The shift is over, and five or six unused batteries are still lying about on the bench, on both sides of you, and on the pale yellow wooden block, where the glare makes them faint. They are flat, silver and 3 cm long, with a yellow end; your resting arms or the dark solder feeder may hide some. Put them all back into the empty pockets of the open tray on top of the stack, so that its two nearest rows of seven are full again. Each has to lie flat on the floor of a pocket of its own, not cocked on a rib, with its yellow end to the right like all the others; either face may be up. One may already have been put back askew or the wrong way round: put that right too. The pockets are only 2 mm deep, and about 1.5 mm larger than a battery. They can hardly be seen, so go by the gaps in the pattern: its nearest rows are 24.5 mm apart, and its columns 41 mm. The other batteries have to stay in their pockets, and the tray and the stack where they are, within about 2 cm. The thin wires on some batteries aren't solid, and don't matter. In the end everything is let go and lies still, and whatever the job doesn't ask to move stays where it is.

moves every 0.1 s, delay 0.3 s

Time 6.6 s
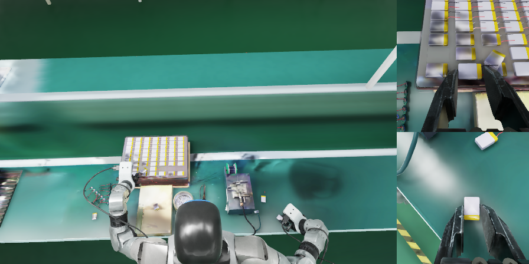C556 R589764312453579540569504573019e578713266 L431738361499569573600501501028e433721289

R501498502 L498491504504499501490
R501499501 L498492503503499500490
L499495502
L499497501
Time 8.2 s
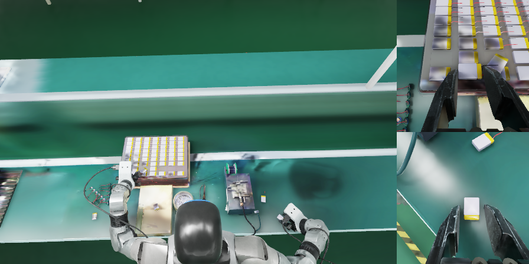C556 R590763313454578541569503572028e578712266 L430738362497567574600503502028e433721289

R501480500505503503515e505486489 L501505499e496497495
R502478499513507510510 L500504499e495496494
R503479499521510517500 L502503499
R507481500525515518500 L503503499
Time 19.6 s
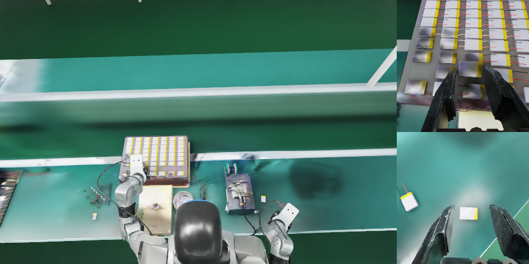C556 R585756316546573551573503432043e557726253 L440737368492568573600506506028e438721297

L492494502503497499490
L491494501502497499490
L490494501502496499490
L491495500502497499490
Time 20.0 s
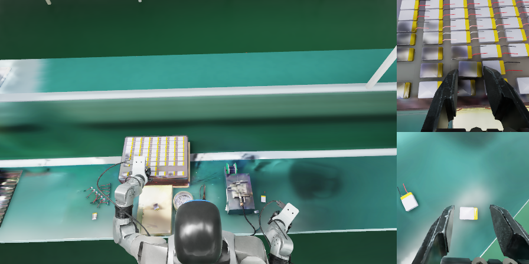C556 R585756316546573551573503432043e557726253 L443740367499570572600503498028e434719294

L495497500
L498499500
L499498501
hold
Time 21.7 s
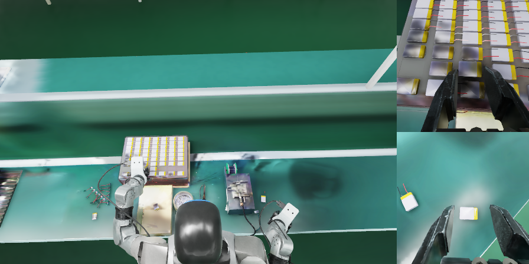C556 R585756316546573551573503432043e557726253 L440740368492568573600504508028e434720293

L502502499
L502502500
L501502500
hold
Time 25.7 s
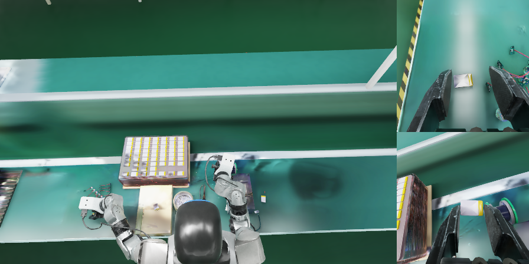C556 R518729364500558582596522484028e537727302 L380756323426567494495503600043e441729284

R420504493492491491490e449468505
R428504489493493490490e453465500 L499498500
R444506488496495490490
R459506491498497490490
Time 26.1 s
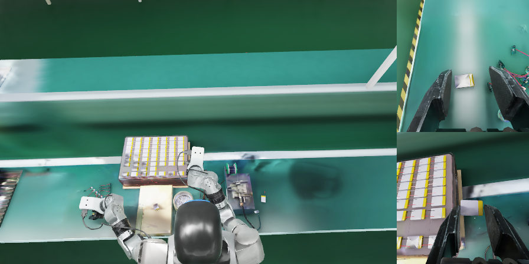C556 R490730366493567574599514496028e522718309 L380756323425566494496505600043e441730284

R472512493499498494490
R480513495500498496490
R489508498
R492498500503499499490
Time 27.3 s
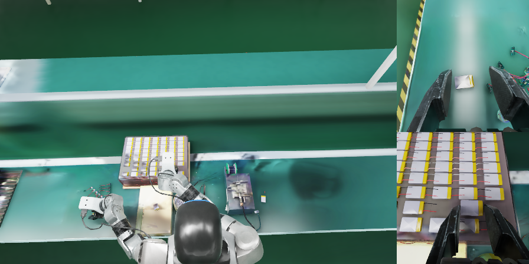C556 R468737361498574568600502501028e507705309 L380756323425566494496504600043e441730284

hold
hold
hold
R498504501
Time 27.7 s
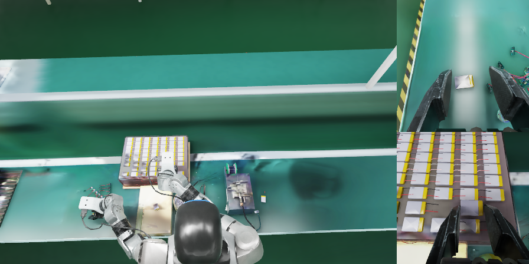C556 R468736361497573568600502502028e507705309 L380756323425566494496504600043e441730284

R498509501
R499513501
R500513501
R501511500
R502509500
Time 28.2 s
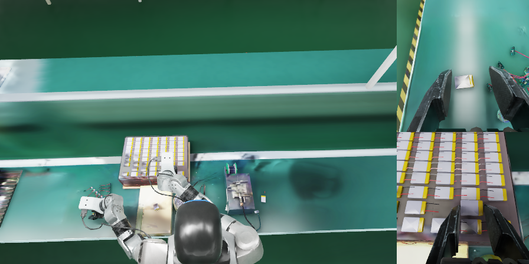C556 R467737361497573568600502502028e507705309 L380756323425566494496504600043e441730284

R502506500
R501504500
R501503500
R502503500
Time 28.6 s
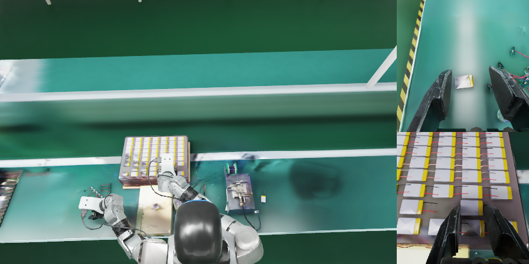C556 R467740362497573568600502502028e507705309 L380756323425566494496504600043e441730284

hold
hold
hold
hold
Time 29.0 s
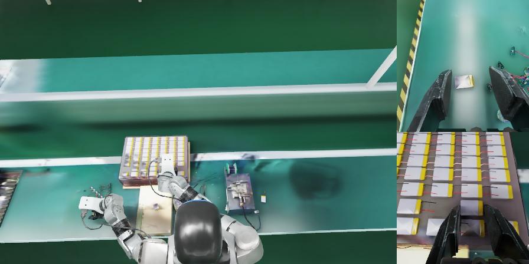C556 R467741362498573568600502502028e507705308 L380756323425566494496504600043e441730284

R500501500500501500514 L502502498500497500500
R500500500501501500505 L505503496501493500500
L506508494501491501500
L505511493500490501500
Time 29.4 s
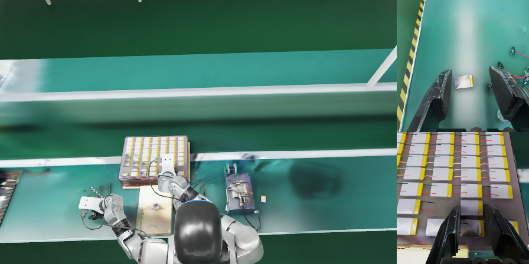C556 R467741362498573568600502502029e507706308 L380756323426566494496504600043e442730284

R500496499 L502515495499493501500
R500492500 L501519497499496500500
R500488499 L500517498
R500486499 L501513499
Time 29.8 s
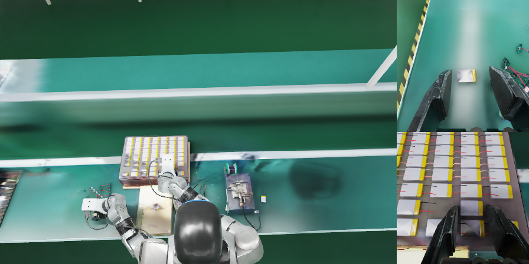C556 R467741362498573569600502501033e507706308 L382759322426566488487503599043e444731285

R501482502499497502510 L500507500
R502480504499495502510 L501505500
R511484511499486504507 L500503500e504502503
R518489518499479505500 L501502500
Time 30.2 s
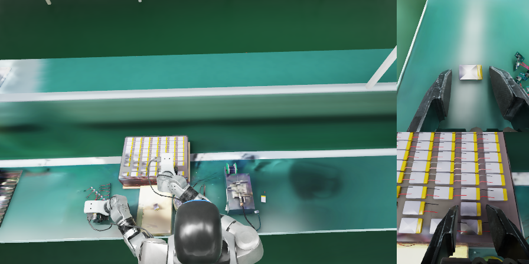C556 R467737361498572569600501502035e508706309 L382764321427566486484503599043e445732286

R528494520499472507500 L501502499499500500475
R529496514499469507500 L501502499499501500475
R533496507499470507500 L501502499499501500485
R533496502498473507500 L501502499499500500491
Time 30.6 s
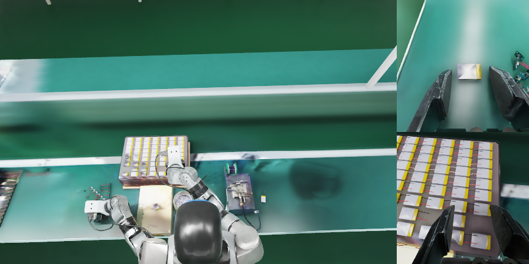C556 R474733367485572567598505517043e515707313 L382764321426566486484503599038e446732287

R535494497498476506500 L501487504499504500490
R537494495498479506500 L502473508499508500490
R538492491498481506500 L503462524501522501490
R539491490498483506500 L503458537502533502490
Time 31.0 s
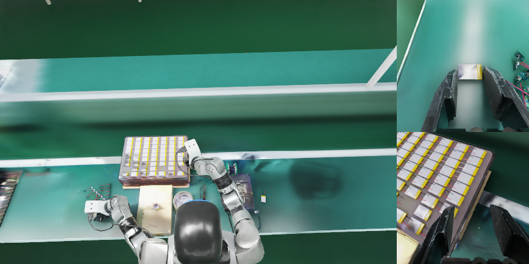C556 R490732371460571558588510547043e534708319 L382764321426566486485503599028e446732287

R540489488498484506500 L509459551502544503490
R543488488499485506500 L517460561502550502490e477482500
R547487486500486505500 L528462562502553502490e476479501
R548486484501486505500 L535463560502554501490
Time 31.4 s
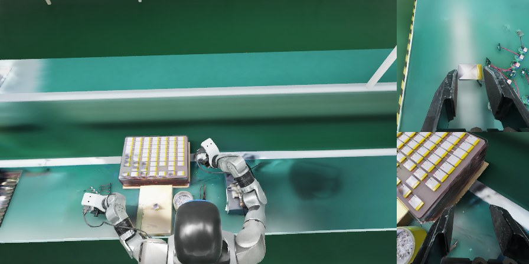C556 R507731368446571545575515564043e552704319 L383752329424564506511504599028e442730285

R553485480502486503500 L543467554502552501490
R556486478502485502500 L548472549501550499490
R561491473502483499500 L550484539499546497490
R565496470503482496500 L547489531497542497490
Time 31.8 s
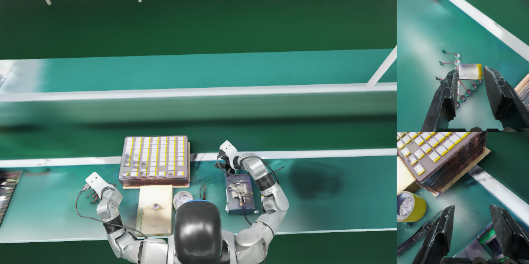C556 R525729362437570533562520576043e568698312 L392739351439561551567505574028e433722285

R565509468504483492500 L540500521496534497490
R562518469504483490500 L532502516497528498490
R556530471506484487500 L521508511498519498490
R554536473507485485500 L512509509500513499490
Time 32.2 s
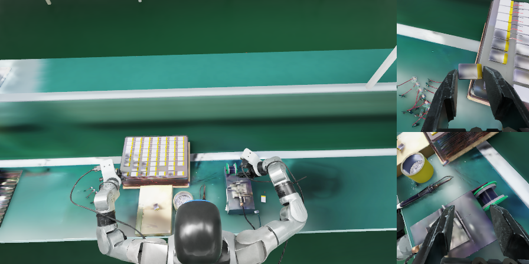C556 R546730351434573518545520587043e578693301 L411734364477565573596505527028e426712286

R546539476509487486500 L503504506502505499490
R541538481509488487500 L498496505503501500490
R530533489508492490500 L496492504503499499490
R523528494507495493500 L496492503503499499490
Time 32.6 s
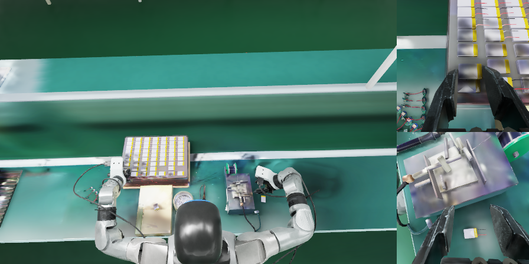C556 R565744339443582506528513595043e581695294 L421740366496569572600503502028e425708287

R516514499505499496500 L496492503503499499490
R512504501503501498500 L496492503503498499490
R510496503502503498500 L495492503503498499490
R508495504502503499500 L496493502
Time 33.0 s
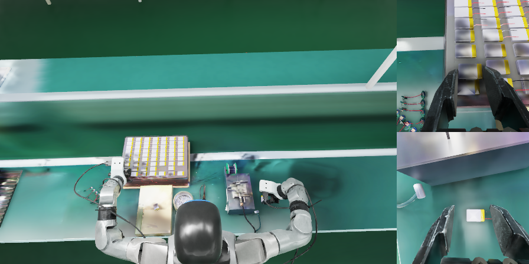C556 R573756334451587504517505598043e581700292 L421740367497569573600503501028e425708287

R507495505502503499500 L499496502
R509495505502504499500 L500497501
R507495505503503500500 L500499501
R504496504502502500500
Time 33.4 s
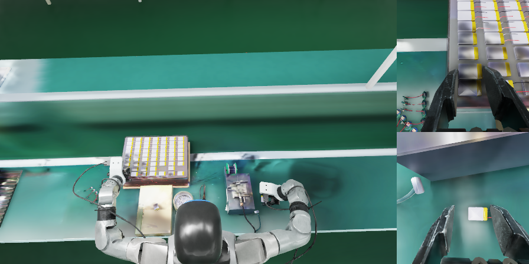C556 R573758333452587503515505599043e581701292 L420739367497567574600502502028e425708287

R502497502
hold
hold
hold
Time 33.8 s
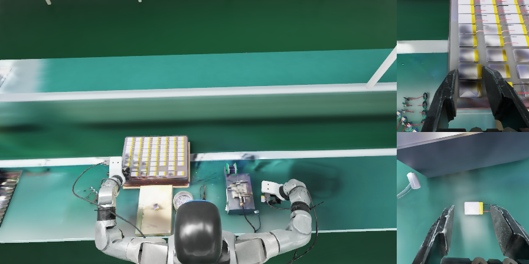C556 R575757334452588506518503598043e581700292 L420738368497567574600502502028e425708287

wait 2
L500502501
L500504502499501500490
L499506502
L499508501
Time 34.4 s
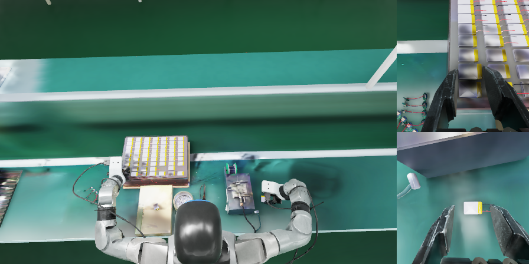C556 R575756334452588506518503598043e581700292 L420738368497567574600502502028e425708287

L499506500
L500504500
L500503499
L500503499
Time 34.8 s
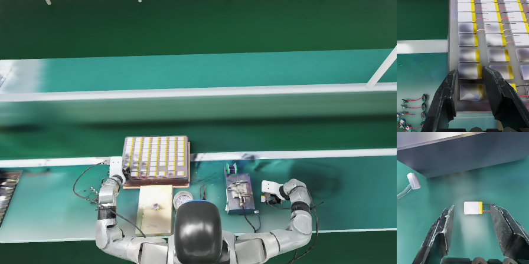C556 R575756334452588506518503598043e581700292 L420740368497567574600502501028e425708288

L500503499
L500503499
L500502499
hold
hold
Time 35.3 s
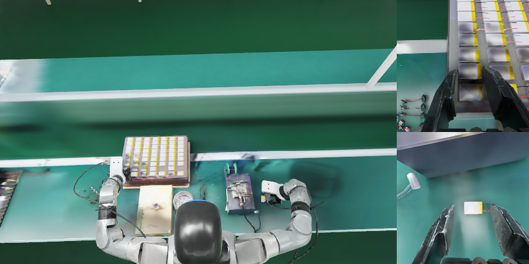C556 R575756334452588506518503598043e581700292 L420740368497567574600502501028e425709288

hold
R501506502 L500501499500500500514
R502511504500498500500 L500500499500500500505
R502517504
R502520500
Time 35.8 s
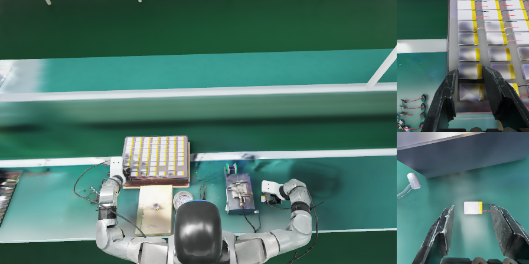C556 R575756334452588507519503598043e580701292 L420741368497567574600502501029e426709288

R502518497 L500495500
R501514497 L500491500
R500509498 L500487500
R499506499 L501482502
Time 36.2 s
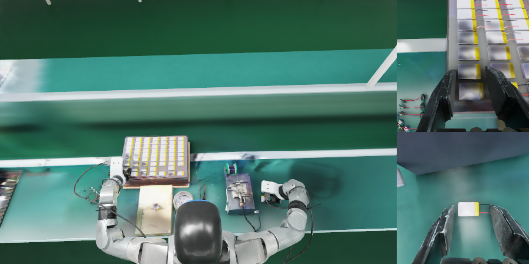C556 R576761336452587507518502598043e578704296 L420741368498567574600502501033e425709288

R499503499 L504479499501504500510
R498503498 L507477496501508500510
R498503498499498500476 L519481487502519500507
R498503498499498500476 L529489479502529499500
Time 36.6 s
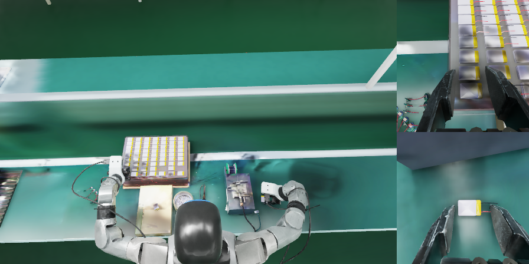C556 R577763336452587507518502598043e576706297 L420737368497568574600503501035e425707288

R499503499499499500485 L542496468502540498500
R499503498499499499491 L550496463503547498500
R498493499499501500491 L555504453503551499500
R498483500499502501491 L557509448503553499500
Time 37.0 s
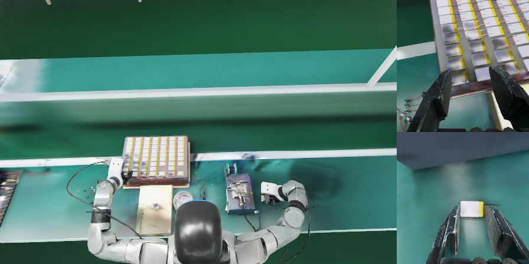C556 R576763336452587507517502599028e576706298 L427734361515569571597502478043e422702282

R492463509498510504490 L552513446503549500500
R485446523499518507490 L545516447504545500500
R474439533499528511490 L531520459504533500500e504518488
R466441538499533515490 L521521472504523500500e505520493
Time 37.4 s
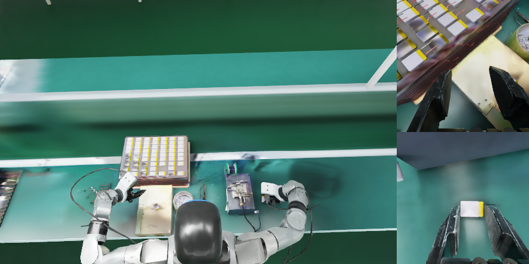C556 R576761335453588505519504598028e578703295 L445738341554568549569498428043e421700273

R457443542500535516490 L510516485501512501500
R454446542500535516490e497484513 L503508492500505501500
R446457540500534514490 L499503497
R441467538499534513490 L499502499
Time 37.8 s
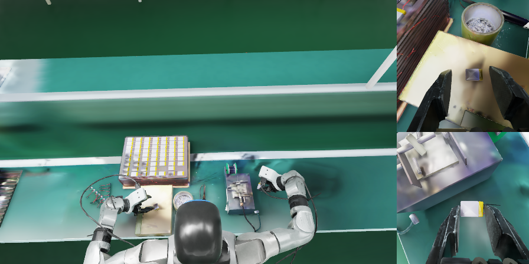C556 R567744344448583519547510587028e581695294 L456744327569566529538502407043e422705269

R436480533497530510490
R438484529497527507490
R445488523497522503490
R450489520498519501490
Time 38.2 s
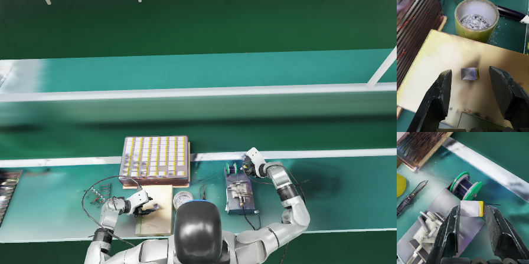C556 R546732358449576541577518561028e577695302 L456746326569567527535503406043e422705269

R455490517499515499490
R454491515499512500490
R456492512499510499490
R455493510499510499490
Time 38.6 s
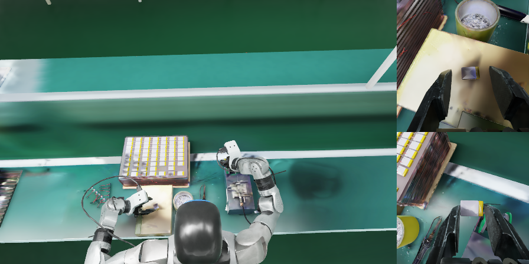C556 R524731366460577549589521540028e562704314 L456746326569567528535502406043e422706269

R455494506499508498490
R455495504499507498490
R456495501498507497490
R457496499498507495490
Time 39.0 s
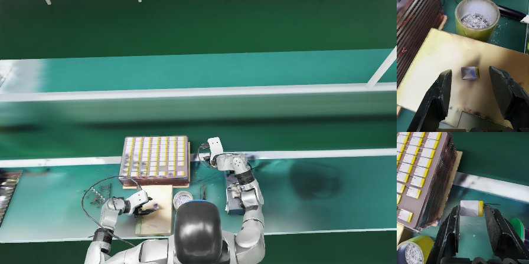C556 R508731369469580552594518528028e547705320 L456746326569567527535502406043e422706269

R458498494497509494490
R461500490497510492490
R466504485497512492490
R473507483497514491490
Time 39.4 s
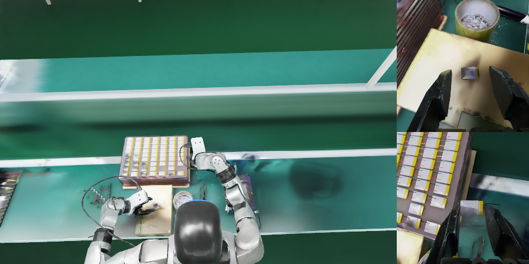C556 R492731368477583550597514520028e533702322 L456746326569567527535502406043e422706269

R481512487498512494490
R487514493500509495490
R493508499502504498490
R494500501503501500490
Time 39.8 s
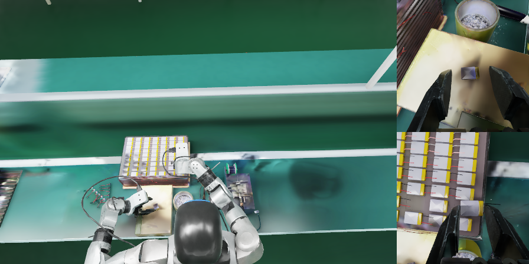C556 R480734362492588546600505507028e520700320 L456746326569567527535502406043e422706269

R495493503503500501490
R495493502
R495494502
R494493502503498502490
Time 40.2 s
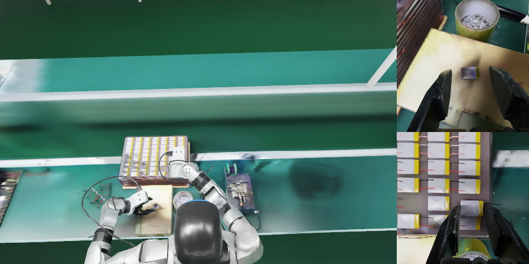C556 R478739360499589545600501501028e516700318 L456746326569567527535502406043e422706269

R495494502502499501490
R496496501
hold
hold
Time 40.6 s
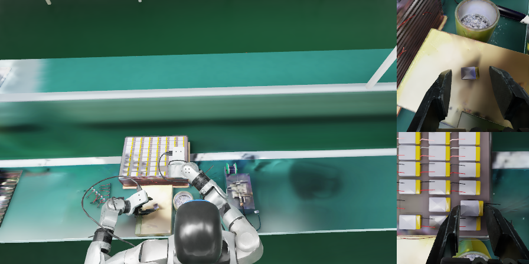C556 R478738361498588547600502501028e516699318 L456746326569567527535502406043e422706269

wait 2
R501502500
R502505501
R502507501
R502507501
R502506501
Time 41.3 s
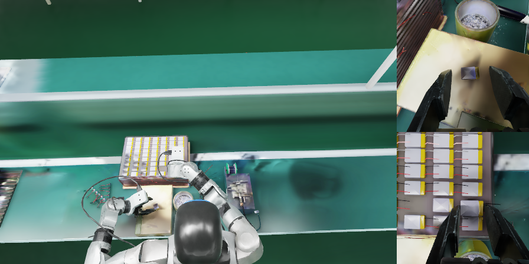C556 R477738361498588547600502501028e516699318 L456746326569567527535502406043e422706269

R501505501
R501503500
hold
hold
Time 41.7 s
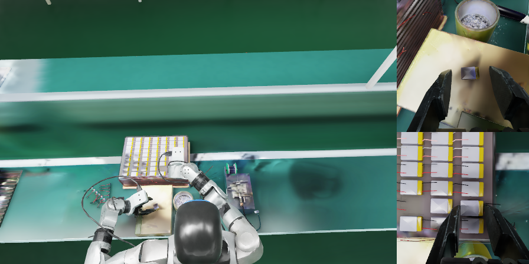C556 R477739361498588547600502501028e516700318 L456746326569567527535502406043e422706269

hold
R500501500500500500514 L502506499500498500500
R500500500500500500505 L504511499500496500500
L504517499500497500500
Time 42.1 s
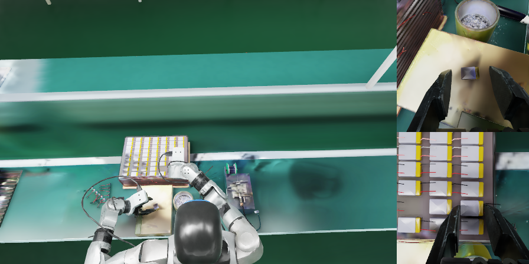C556 R477740361498588547600502501028e516700318 L456746326569567527535502406043e422706268

L502519499
R500496500 L500517500
R500492500 L499514500
R500487500 L499509500
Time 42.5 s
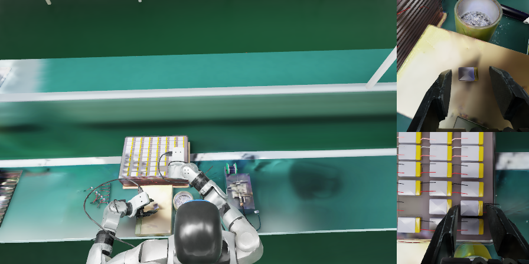C556 R477740361498588547600502501033e516700318 L458750325569566529538501408043e423708267

R499483500 L500505500
R502480502501498502508 L499502501
R505479503501496503508 L499502501
R513483505503492506505 L499502500500499501475
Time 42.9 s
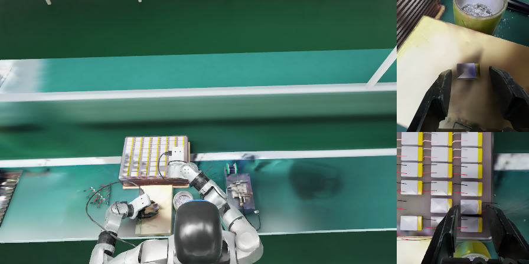C556 R477738361499588547600501501033e516699318 L458754325569566529538501408043e424710268

R520489506504489507500 L499502500500499501475
R531492507508487509500 L500502499500500501485
R536492505510485509500 L500501498499500501491
R545492500513485509500 L501487503499497500491
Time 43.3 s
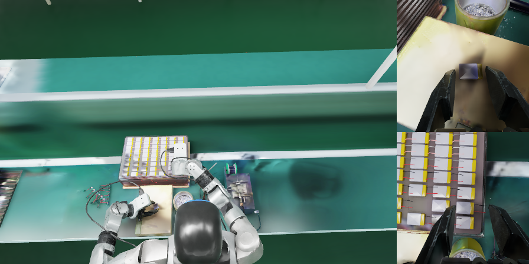C556 R481733362493587549600504506040e521701319 L458754326569566531539502408031e424710268

R549490495514486508500 L502472508499493500491
R556487487516488507500e555526476 L506458527502483497490
R560485483517490506500e557520468 L510451545505474495490
R564482476517492504500 L510458550505469494490
